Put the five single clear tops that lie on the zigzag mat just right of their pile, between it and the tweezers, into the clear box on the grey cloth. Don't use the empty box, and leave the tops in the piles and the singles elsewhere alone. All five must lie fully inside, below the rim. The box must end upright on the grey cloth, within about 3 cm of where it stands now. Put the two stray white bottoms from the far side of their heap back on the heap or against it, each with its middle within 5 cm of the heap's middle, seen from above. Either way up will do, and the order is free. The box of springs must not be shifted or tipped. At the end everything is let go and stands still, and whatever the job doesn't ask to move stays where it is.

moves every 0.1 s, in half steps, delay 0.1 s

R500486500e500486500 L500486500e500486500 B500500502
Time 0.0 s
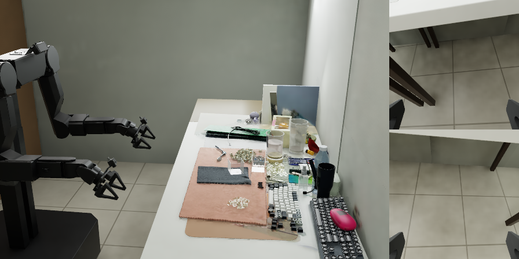C520 R435707633582554482486488402099e318684642 L455704763585552497487515402099e339683785

R502470502e502472500 L498474502e498472502
R502456502e502458500 L498460502e498458502
R502444502e502448502 L498448502e498446502
R502436500e502438502 L498440502e498438500
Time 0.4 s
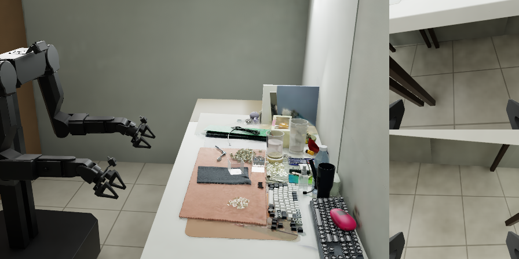C520 R435706633582554482486488402099e318683642 L455702763585552497487515402099e339682785

R502428500e502430500 L498432500e498430500
R502422502e500422500 L498426500e498422500
R504412501e500416502 L500418498e498416498
R504410499e500408502 L500418500e498408498
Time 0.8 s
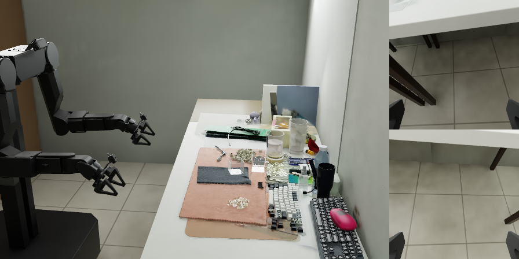C520 R434701634581555482486489402099e318679641 L454697763585553497487515402099e339679786

R504410497e500400502 L500416502e498400498
R504408497e500392502 L502416502e497392496
R506408499e501384506 L502416500e497384494
R506406499e501376508 L504416497e497378490
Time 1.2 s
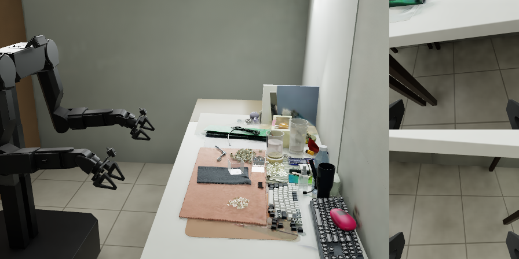C520 R434694634581556482486489402099e317676641 L454691763585553497487514402099e339675787

R508406499e499370510 L504412499e496370488
R508418499e500376512 L506426499e494376487
R510430499e500382514 L504440499e492384487
R508428499e500376516 L502440500e492376485
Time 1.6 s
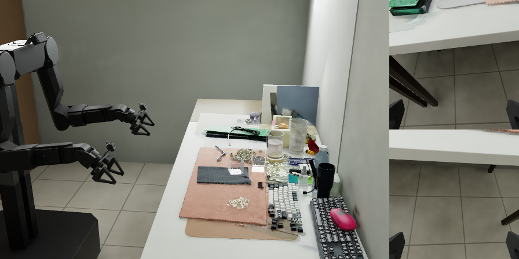C520 R434689633581555482486489402099e317673640 L454685763585552497487515402099e340672787

R506436499e500382516 L500446500e492382485
R508440499e500388516 L502452500e492388485
R506448499e500392516 L502458500e492394485
R506454499e500400516 L500464500e492400485
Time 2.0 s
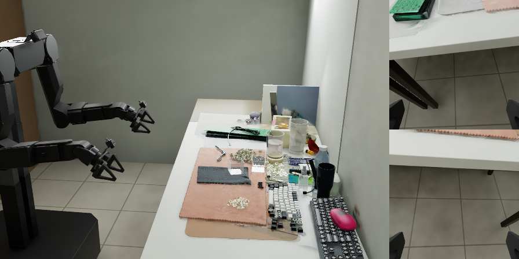C520 R434686634582554482486489402099e317670640 L455682763586552497487515402099e340669787

R504460499e500404516 L498464500e492406485
R502466500e500410514 L498466502e492412487
R502464500e500416512 L498466500e492418487
R502464500e500422512 L500468500e494422487
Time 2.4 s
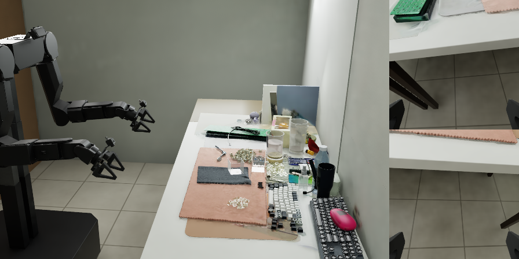C520 R434685633582554482486488402099e317667640 L455682763586552496487515402099e340666787

R502464502e500428512 L500466500e494428489
R503466504e500434512 L498466502e495434491
R500466502e499440510 L498466502e495440493
R500466498e499444506 L498468500e495446493
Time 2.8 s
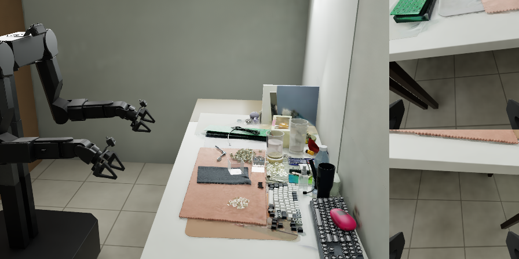C520 R435685634582554482486488402099e318664641 L455681763586551497487515402099e339663786

R500464498e499450504 L496472499e495450495
R500466500e499456504 L496470501e496456499
R500466500e498462502 L498468502e498462500
R500470500e498468502 L502470500e500466500
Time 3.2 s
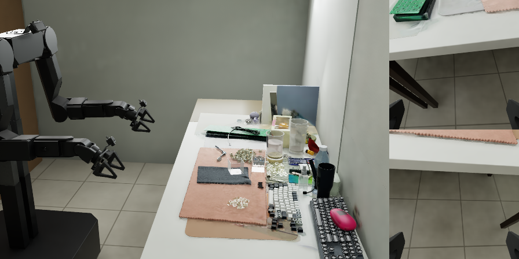C520 R435683634582554482486488402099e318661641 L455681763585552497487514402099e339661786

R500478500e498474502 L502474500e500472500
R500484500e498480502 L502480500e500478500
R500490500 L502486500
R500494500 L502490500
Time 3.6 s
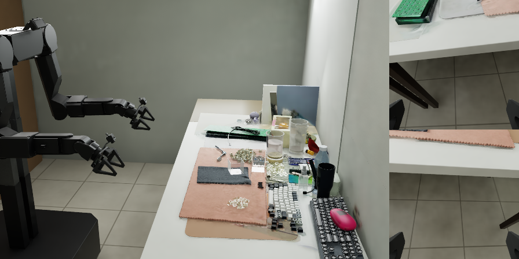C520 R435681634582554482486488402099e318659641 L455678763585552497487514402099e339658786

R500496500 L502494500
R500496500 L502494500
R500496500 L502494500
R500496500 L502494500
R500496500 L502494500
L502496500
L502496498
L502496498
hold
L502496500
L502496500
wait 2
R485492512499486508460 L484492486501504504460
R473486524498474516460 L468486470499508508460
R457468524494462519460 L444474445500516514460
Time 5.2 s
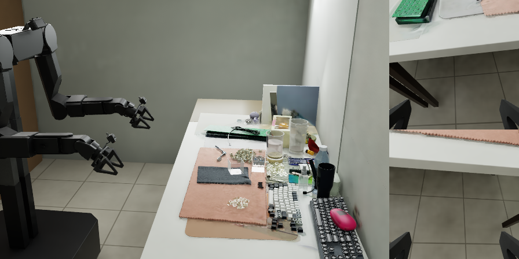C520 R433681637580559490495489401066e317658638 L453676762584554495485515402066e337658786

R445466526491454523468 L428472429500520518470
R440466530489450526484 L420460414498522518486
R442466534491450525495 L417458408496522519500
R444464534491450525500 L415454407496522519500
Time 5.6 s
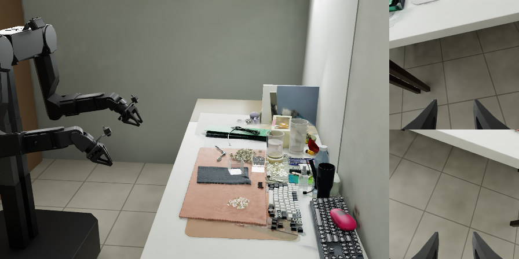C520 R422677644566574513531489406033e314653626 L438672748573567486470512405035e333659785

R448464531489452526500 L413456409496522519500
R452462533491450523500 L415456411496524519500
R458456536493450521500 L413458411497524521500
R461474525491454521500 L425470419496520519500
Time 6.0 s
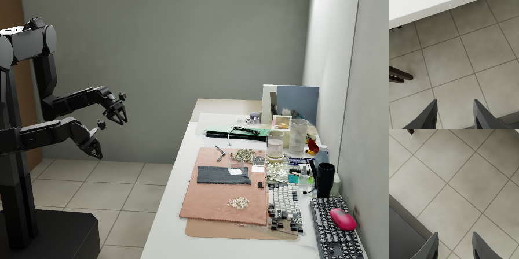C520 R409673652541587529563496423033e317646614 L421666732558578476455506411035e330660780

R465490525493456521500e546444435 L431484424494518517500
R481512511494476513500e531452445 L455512454497512510500
R492528489491492505500 L477528477499506504500e485498508
R494526489 L487526494e492496513
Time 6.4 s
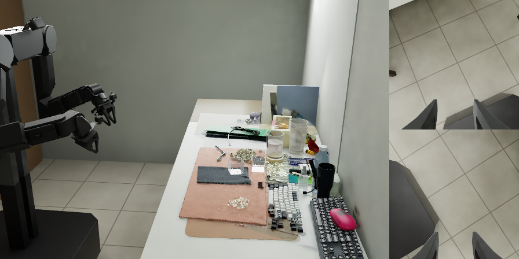C520 R405671657528590534578500437033e323640607 L413664722551581470448501415035e329661776

R493516493 L492520499
R495508493 L496510503
R495508493 L496510503
R497506492 L496508503
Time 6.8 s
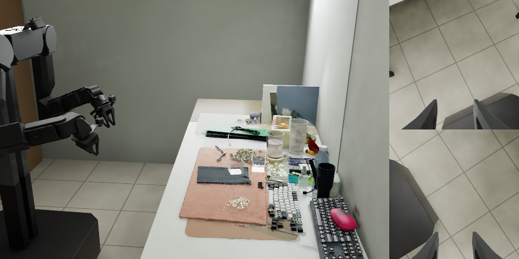C520 R405673657527590534577500437033e323640606 L412666721550581469447500415035e328661777

R497504492 L496508503
R497500494 L496506501
L496504501
hold
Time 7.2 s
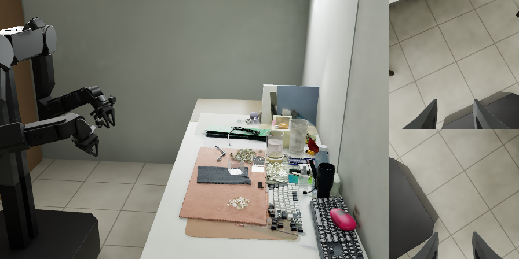C520 R405674656527590533577500437033e323639606 L412667722549582470447500415035e328661777

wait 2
B505499501
B510498502
B514498503
B518497503
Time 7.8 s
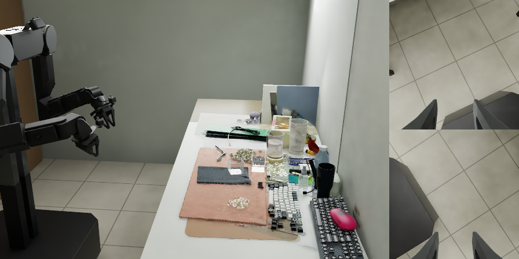C520 R406674656527591533577500437033e324639605 L413667722549582470447501415035e329661777

B520496503
B521496503
B521496503
B521496503
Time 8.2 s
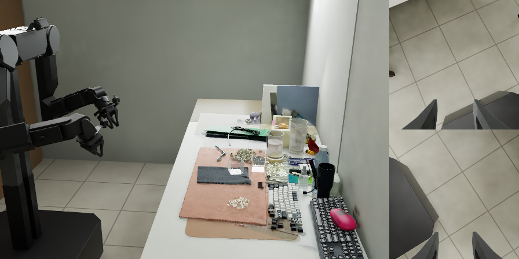C520 R411674655527591533578500437033e330639604 L417667721549582470448501415035e333661776

B521496504
B521496503
B521496503
B520496503
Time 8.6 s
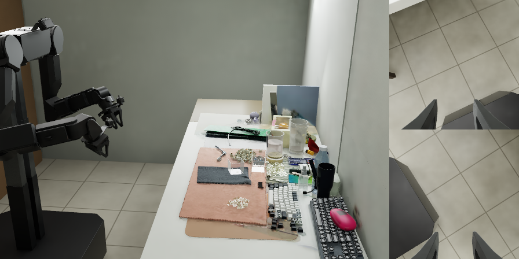C520 R417674654526591533578500438033e335639603 L422667721549582471448501414035e338661774

B520496503
B520496503
B520496504
B521496504
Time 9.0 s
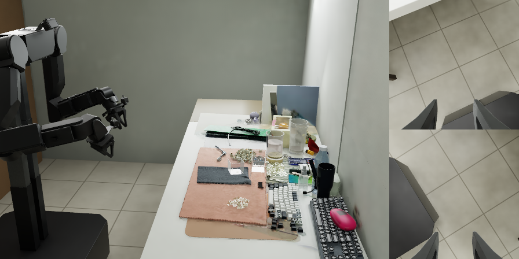C520 R422674654526591533579500438033e341639602 L427667720550582471449501414035e342661773

B521496504
B521496503
B521496503
B521496503
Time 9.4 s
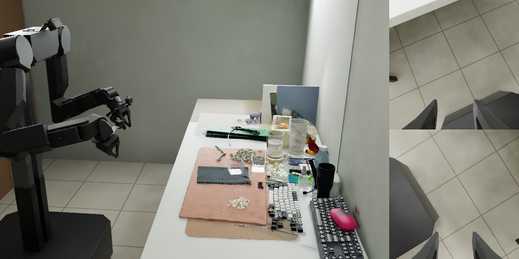C520 R427674653526591534579500439033e347639601 L432667719550582471449501414035e347661772

B521496503
B521496503
B520496503
B520496503
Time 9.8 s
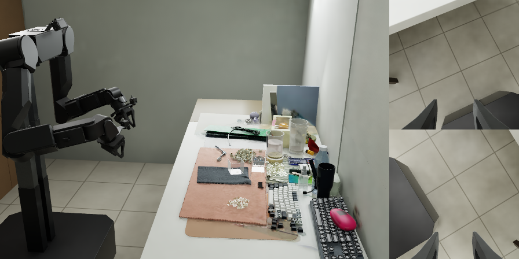C520 R433674652526591534579500439033e352639600 L437667719550582472450501413035e351661771

B520496503
B520496503
B521496503
B521496504
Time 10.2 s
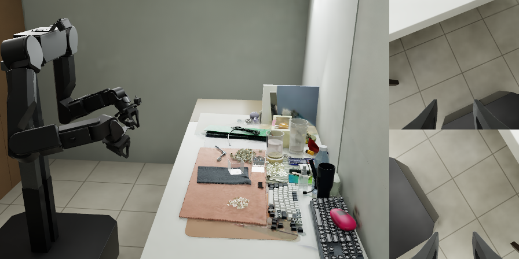C520 R438674652525591534580500440033e358639599 L442667718550582472450501413035e356661770

B521496504
B521496503
B521496503
B520496503
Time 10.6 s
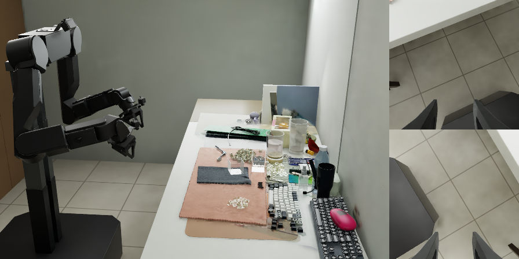C520 R443674651525591534580500440033e364639598 L447667718550582472451501413035e361661769

B520496503
B520496503
B521496503
B521496504
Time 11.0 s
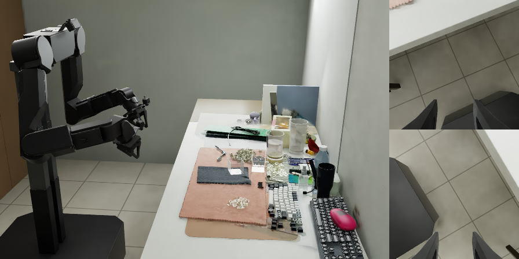C520 R449674651525591534581500441033e369639597 L452667717551582472451501413035e365661768

B521496503
B521496503
B521496503
B521496504
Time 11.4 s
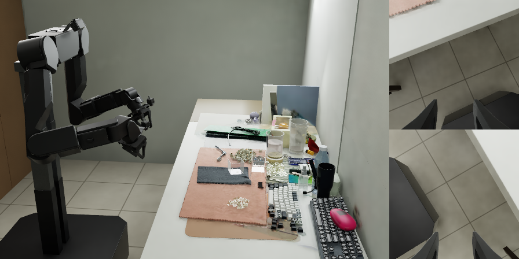C520 R453674650525591534581500441033e374639596 L456667717551582473452501412035e369661767

B520496504
B520496503
B520496503
B520496503
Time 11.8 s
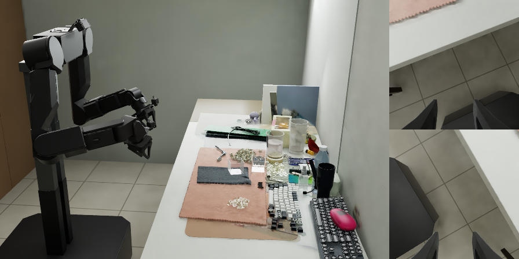C520 R459674650525591535581500442033e381639595 L462667716551582473453501412035e374661766

B521496503
B521496503
B521496503
B521496504
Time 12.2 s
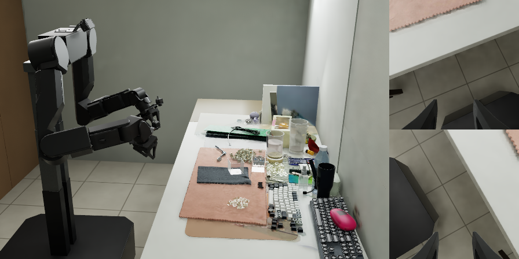C520 R465674650524591535582500442033e386639594 L467667716551582473453501412035e379661765

B521496504
B521495503
B521495503
B520495503
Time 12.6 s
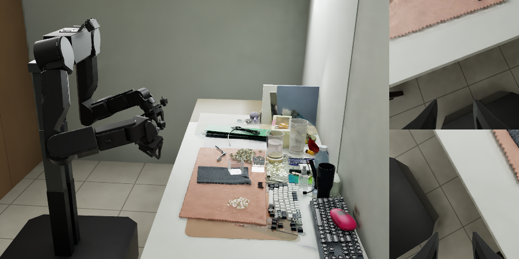C520 R470674649524591535582500443033e392639593 L472667716551582474454501411035e384661764

B520496503
B520496503
B520496503
B521496504
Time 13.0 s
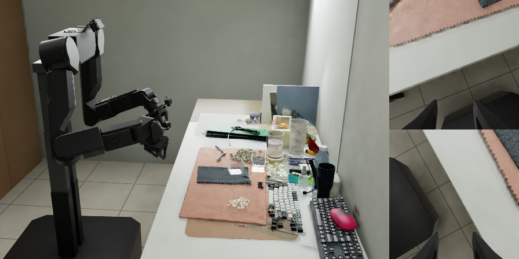C520 R475674649524591535582500443033e398639592 L477667715551582474454501411035e388661763

B521496503
B521496503
B521496503
B521496503
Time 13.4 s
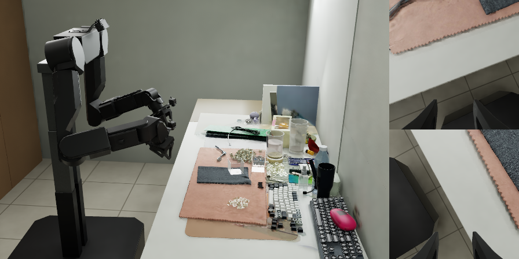C520 R481674649524591535583500444033e404639591 L482667715552582474455501411035e393661762

B520496503
B520496504
B520496504
B521496503
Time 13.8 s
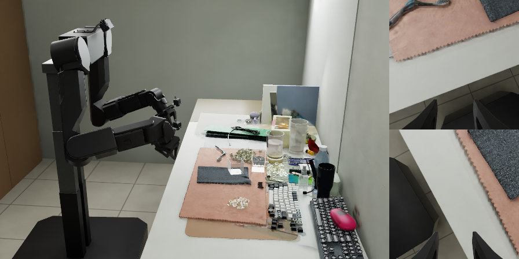C520 R486674648523591535583500444033e409639591 L486667715552582475455501410035e398661762

B521496503
B521496503
B521496503
B521496503
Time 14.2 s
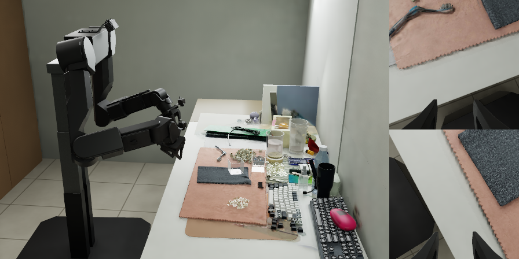C520 R492674648523591535583500445033e415639590 L491667715552582475456501410035e402661761

B520496503
B520496504
B520496504
B520496503
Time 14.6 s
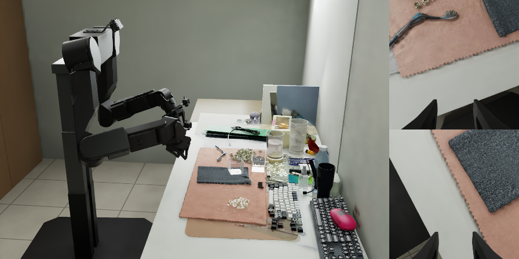C520 R497674648523591536584500445033e421639589 L496667714552582475457501410035e407661760

B521496503
B521496503
B521496503
B521495503
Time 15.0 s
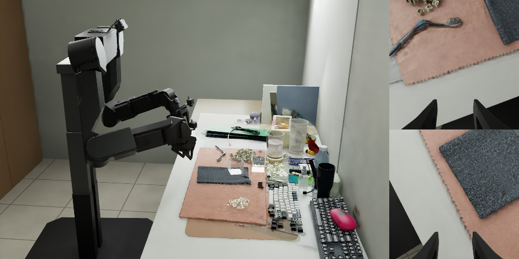C520 R502674648523591536584500446033e426639589 L501667714552582476457501410035e412661759

B520495503
B520495503
B520496503
B521496504
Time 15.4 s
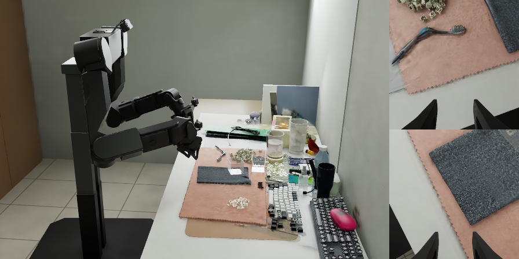C520 R507674647523591536584500446033e431639588 L506667714552582476458501409035e416661759

B521496503
B521496503
B521496503
B520496503
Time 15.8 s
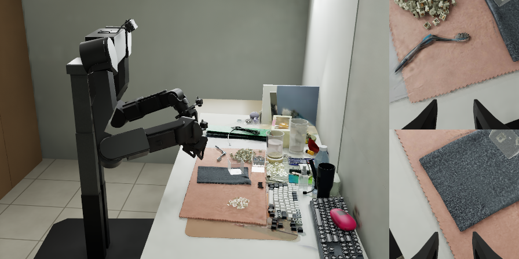C520 R513674647522591536585500447033e438639588 L511667714552582476458501409035e421661758

B520496504
B520496504
B520496503
B521496503
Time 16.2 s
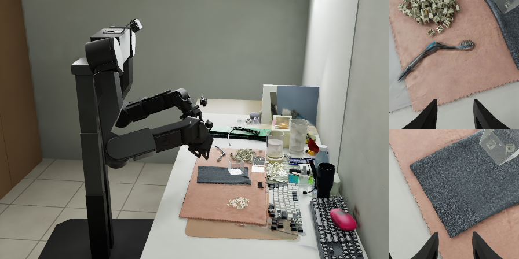C520 R518674647522591536585500447033e443639587 L516667714553582477459501409035e425661757

B521496503
B521496503
B521496503
B521496504
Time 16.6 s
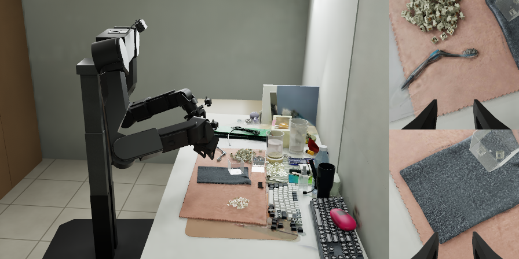C520 R523674647522591536585500448033e449639587 L521667714553582477459501409035e430661757

B520496504
B520495503
B520495503
B520495503
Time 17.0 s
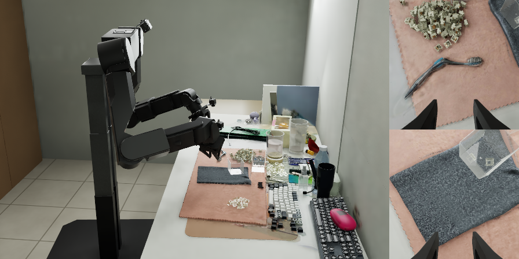C520 R529674647522591536586500449033e455639586 L526667714553582477460501408035e435661756

B521496503
B521496503
B521496503
B521496503
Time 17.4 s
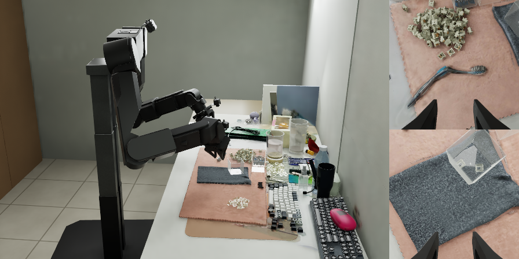C520 R535674647521591537586500449033e461639585 L531667714553582478460501408035e440661755

B521496503
B520496504
B520496504
B520496503
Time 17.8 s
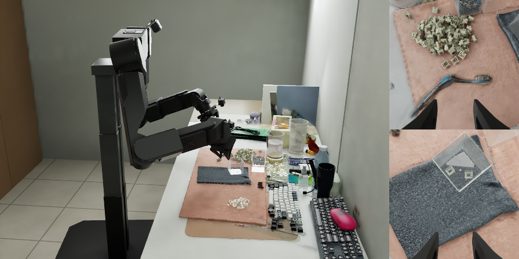C520 R540674647521591537586500450033e467639585 L536667714553582478461501408035e445661755

B520496503
B521496503
B521496503
B521496503
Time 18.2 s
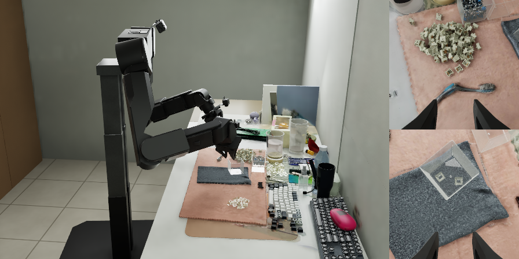C520 R545674647521591537587500450033e472639585 L541667714553582478462501408035e449661754

B521496503
B520496503
B520496503
B520496504
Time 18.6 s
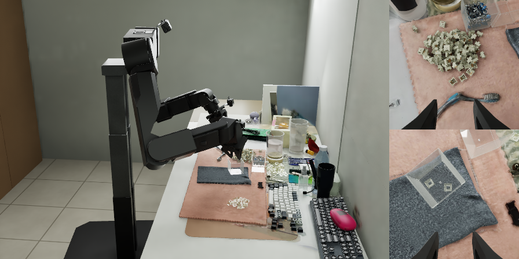C520 R551674647521591537587500451033e478639584 L546667714553582479462501407035e454661754

B520496503
B521496503
B521496503
B521497503
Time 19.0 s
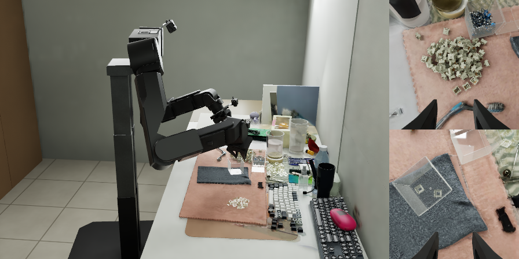C520 R556674648521591537587500451033e484639584 L551667714554582479463501407035e459661753

B521497503
B521497504
B521497504
B521497503
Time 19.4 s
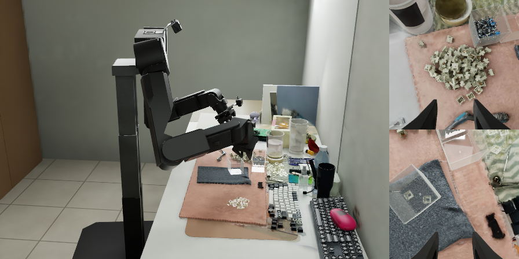C520 R561674648520591537588500452033e490639584 L556667714554582479463501407035e463661753

B521497503
B520497503
B520497503
B520498503
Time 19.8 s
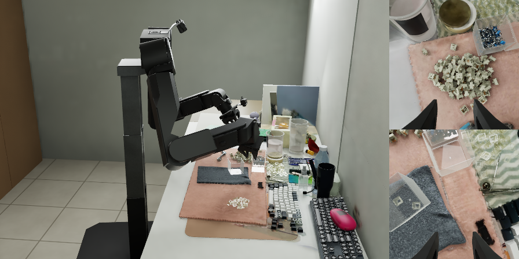C520 R567674648520591537588500452033e496639583 L561667714554582480464501407035e468661752

B521498504
B521498503
B521498503
B521497503
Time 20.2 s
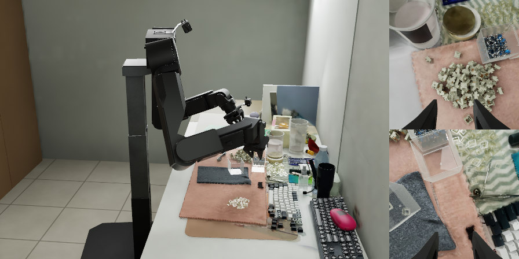C520 R572674648520591537588500453033e501639583 L566667714554582480464501407035e473661752

B521497503
B521497504
B521497504
B521498503
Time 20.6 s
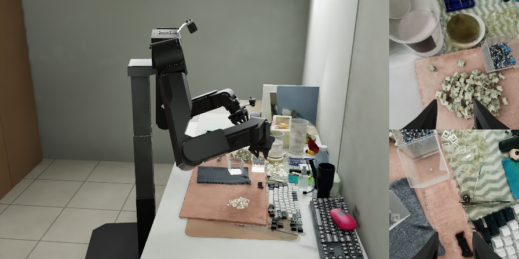C520 R577674648520591538588500453033e506639583 L570667714554582480465501406035e477661752

B521498503
B516499502
B511499501
B506500501
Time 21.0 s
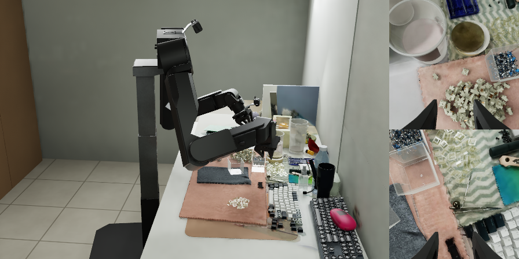C520 R582674648519591538589500454033e512639583 L575667715554582481466501406035e481661751

hold
hold
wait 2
L498514496502504504492
L499530492501508510492
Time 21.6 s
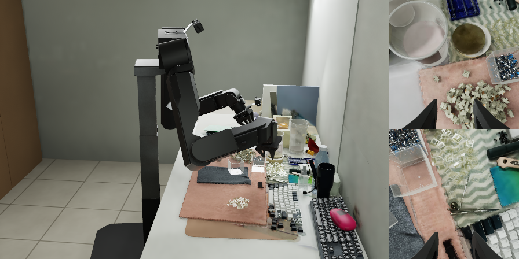C520 R583674649519591538589500454033e513639583 L576668715554582481465501406032e483661752

L501558482503514520495
L510574479506518525500
L528570470505512516500
L537562467502504506500
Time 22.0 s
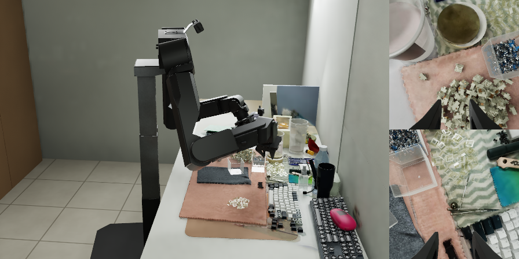C520 R583674649519591538589500454033e513639583 L576678711542588478458498410026e486661752

L528552468e532496494
L520544471e528496496
L515536483
L513532493
